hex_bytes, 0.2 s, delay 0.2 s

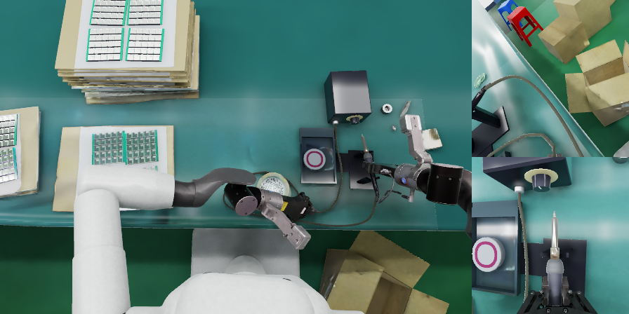R 362 923 191, -24 90 35, 97 26 0, 16. L 194 956 65, 80 60 -11, -45 46 -76, 5. Camera 992, -2 97 23, 100 2 0

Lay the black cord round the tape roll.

8008008007FC8007F7FAB8017FE7FB800800800FFF
